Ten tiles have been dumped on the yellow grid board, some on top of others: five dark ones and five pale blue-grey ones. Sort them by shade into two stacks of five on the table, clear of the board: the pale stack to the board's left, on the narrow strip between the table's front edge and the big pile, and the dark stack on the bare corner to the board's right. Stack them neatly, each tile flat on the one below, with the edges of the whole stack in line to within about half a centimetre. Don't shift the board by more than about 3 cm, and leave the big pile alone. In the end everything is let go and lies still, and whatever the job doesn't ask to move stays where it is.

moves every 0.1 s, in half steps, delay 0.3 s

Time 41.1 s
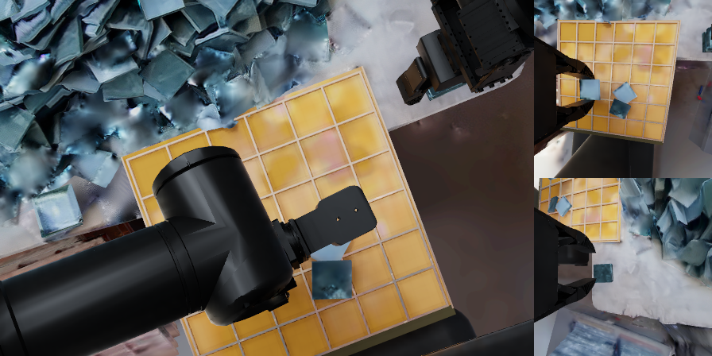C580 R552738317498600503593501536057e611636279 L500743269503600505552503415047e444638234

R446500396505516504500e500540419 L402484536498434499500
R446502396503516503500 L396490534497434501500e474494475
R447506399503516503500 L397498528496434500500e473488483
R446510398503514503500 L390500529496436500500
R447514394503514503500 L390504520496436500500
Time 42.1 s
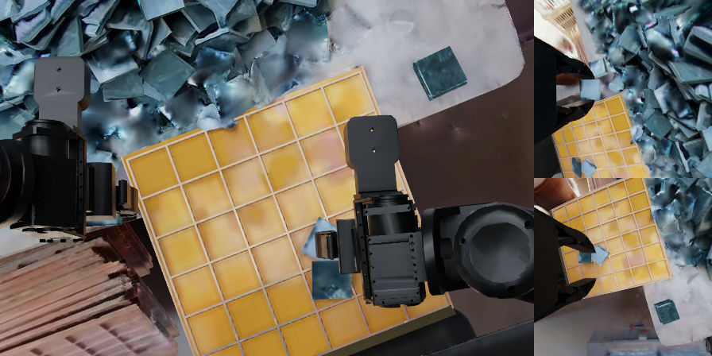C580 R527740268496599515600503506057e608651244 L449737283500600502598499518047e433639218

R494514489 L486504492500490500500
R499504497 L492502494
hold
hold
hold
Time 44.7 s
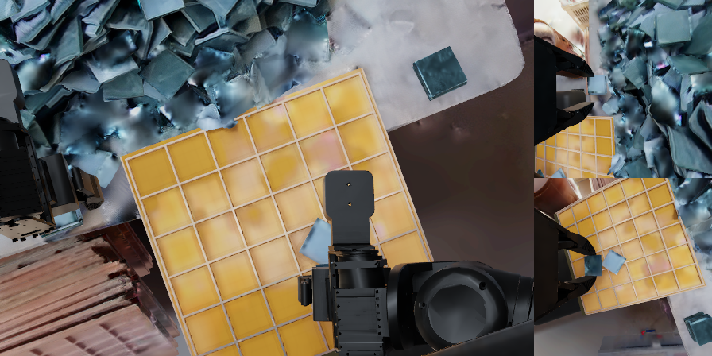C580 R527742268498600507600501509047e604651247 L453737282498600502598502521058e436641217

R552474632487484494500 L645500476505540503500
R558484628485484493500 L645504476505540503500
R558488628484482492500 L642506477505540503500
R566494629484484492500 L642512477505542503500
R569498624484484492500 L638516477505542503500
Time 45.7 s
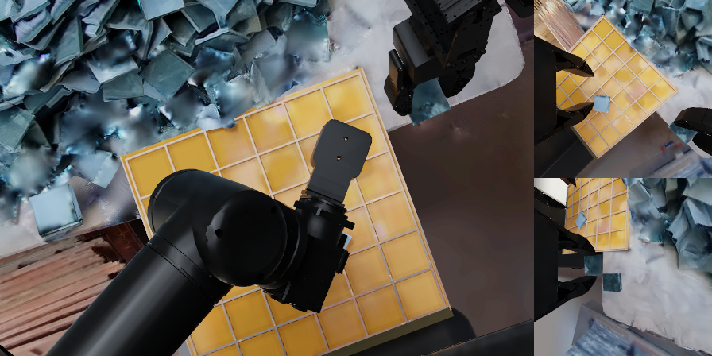C580 R554736319507597477591503541047e593633290 L518741273498599514590508458058e460651221

R509498509 L506504501
R502498505
R502498505
R502498505
R502498505
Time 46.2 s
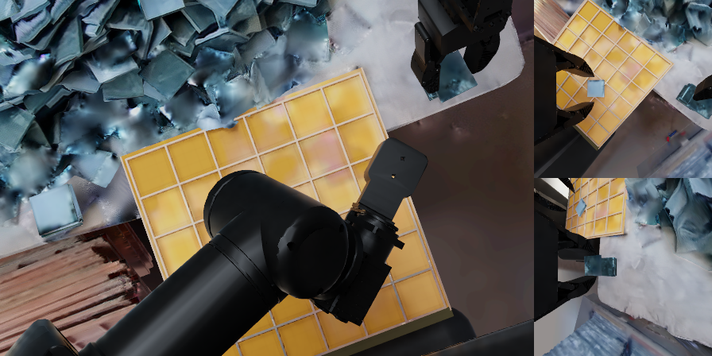C580 R559737323510596475591502542047e585628296 L523744272498599515587509452058e466651224

R502498505
R503498503
R503500503
hold
hold
hold
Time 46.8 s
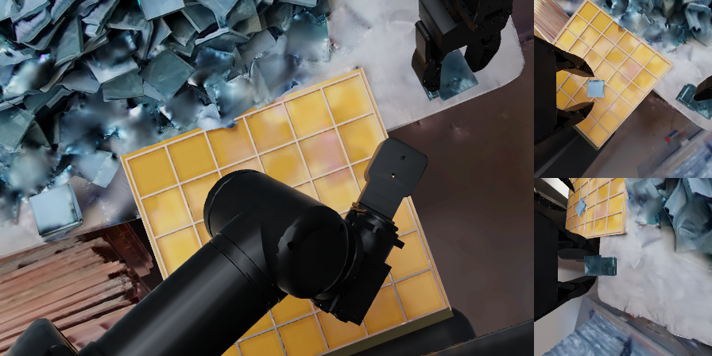C580 R559736323510596475591501542046e584627297 L523744273498599515587509452058e466651224

hold
R496512509501500498500 L497514501
R492526518502502496500 L495530502
R491526516 L495536502499502502500
R498524510 L498532504
R506516505 L503522503
R506508501 L501516503
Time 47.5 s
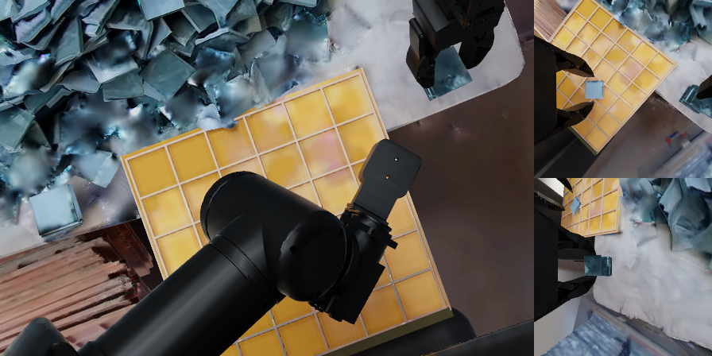C580 R557741326510596475591501542046e576626297 L522749273498599515587509452058e466650225

R506504501502500496514 L504506502498500499483
R503504499502500496506 L502502501498500499483
R501502498500500500510 L502500501500500500487
R499500497499500502505 L504500500500500500494
R499488497 L501484498500500500495
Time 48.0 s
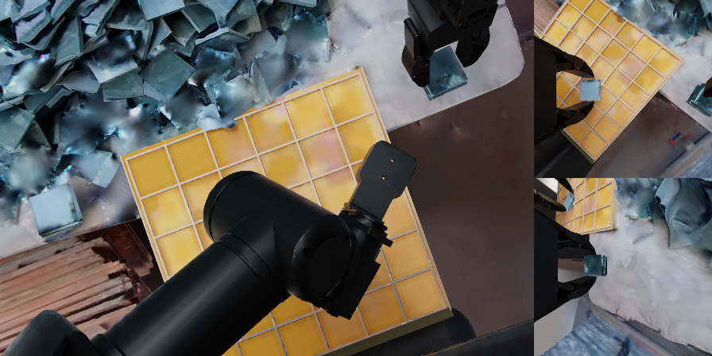C580 R558743327512596477591498542054e568625297 L522753274498599514587509451047e467650226

R499478497e554500512 L497468497500498500495
R501454487e603508505 L462446502498484499505e452498485
R508434477e623516491 L428434504495472497500e433498474
R516432461 L390442520497466497500
R515438452 L376454525496462494500
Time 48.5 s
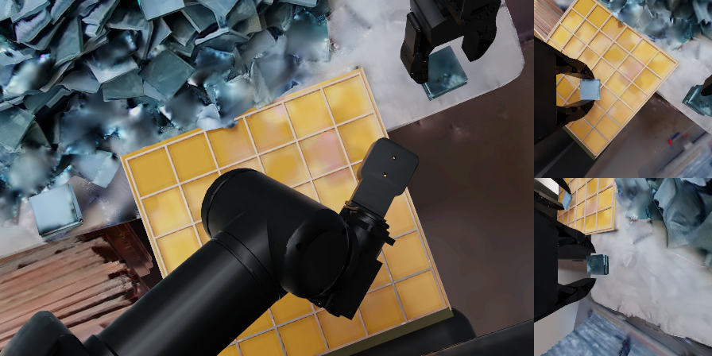C580 R558738326513596477591498541057e578626296 L520746272498599513589508455047e463649224

R513462458 L367470522495460496500
R510480474 L363478525495460497500
R504490486e524488500 L362486523495460497500
R503496495e512486508 L359492523495460497500
L357498520495460497500
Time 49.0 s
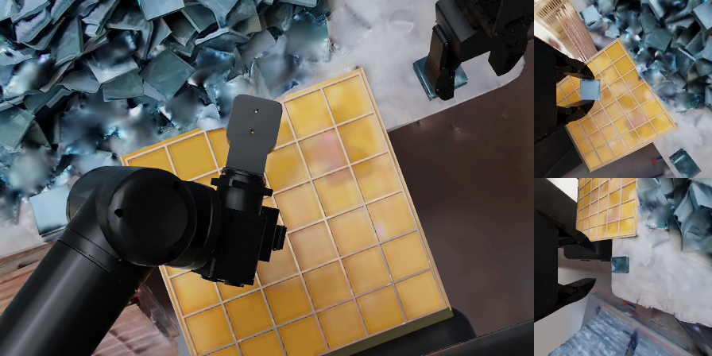C580 R562725317512596476591499541057e601630292 L489736277498600507599503486047e445646217

L357502518496460498500
L368508510496462498500
L380512502495464497500
L417512495496476498500e488492497
Re500488509 L446510493498484499500e496498494
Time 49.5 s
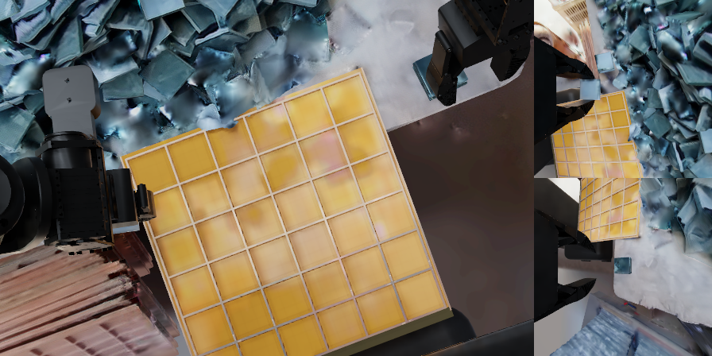C580 R562725316512596476591499542057e604628292 L452736281500600502597500523047e433641214

Re500488509 L484506492499492497500
L496504494
hold
hold
hold
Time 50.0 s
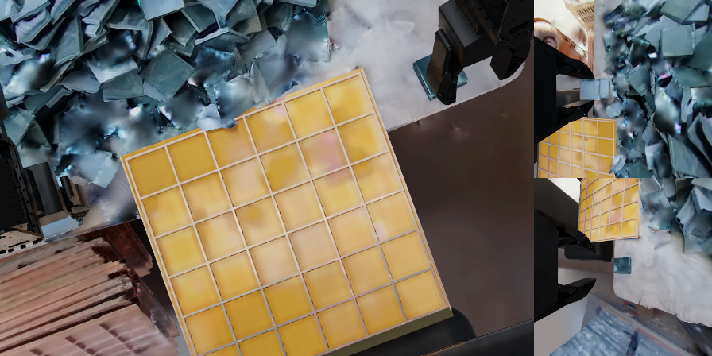C580 R562725316512596476591499542057e604627292 L443738281500600501594500533047e431639213

hold
hold
hold
hold
hold
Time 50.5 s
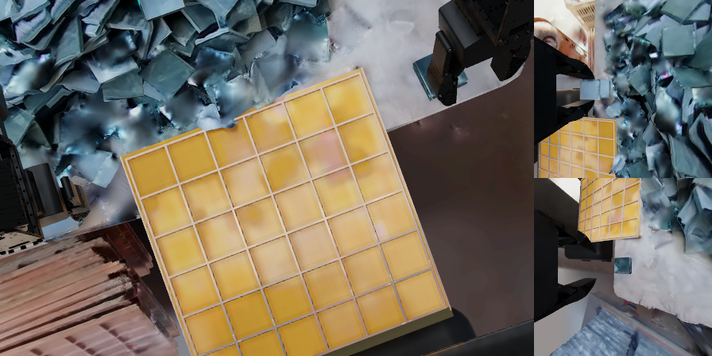C580 R562725316512596476591499542057e604627293 L443738280500600501594500533047e431639213

L496510509
L493520519501500503500
L496524518
L502522514
L499518506500502500507
L502510505
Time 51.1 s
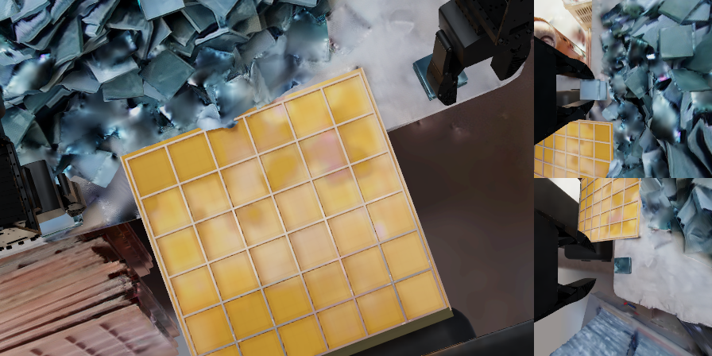C580 R562725316512596476591499542057e604627293 L441741283499600501594500533047e432639215

L504506502500500500514
L504502502500500500506
L504500502500500500511
L504500502500500500506
L505482498500500500505
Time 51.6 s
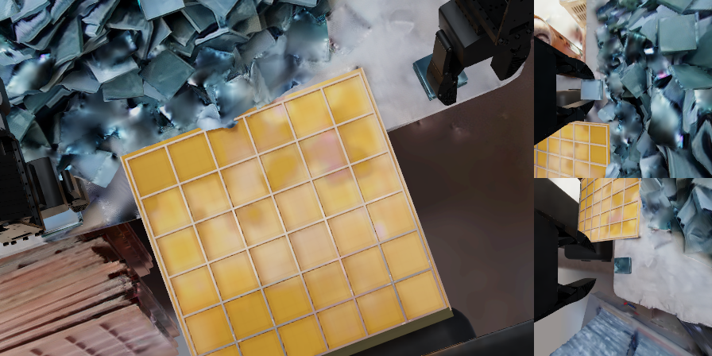C580 R562725316512596476591499542057e604627293 L441744284499600501594500533054e433639217

L504464495
L507442470
L514426445
L517446444
L515472458
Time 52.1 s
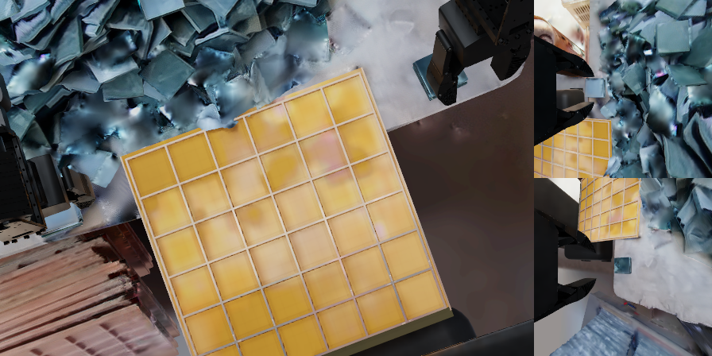C580 R562725316512596476591499542057e604627293 L443734280499600501594500534059e431639212

L506490477
L500498491
hold
hold
hold
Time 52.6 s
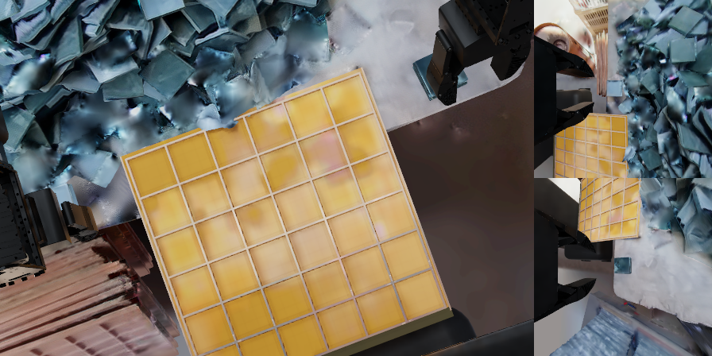C580 R562725316512596476591499542057e604627293 L446729273500600501594500533059e428639203

hold
hold
hold
hold
hold
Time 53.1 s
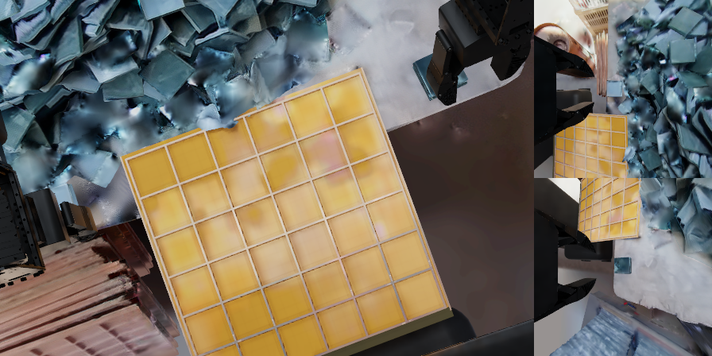C580 R562725316512596476591499542057e604627293 L445729273499600501594500533059e428639202

hold
hold
hold
hold
hold
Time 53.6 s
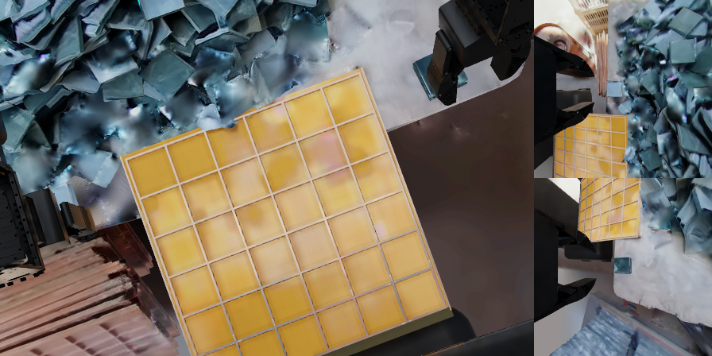C580 R562725316512596476591499542057e604627293 L445729273499600501594500533059e428639202

done
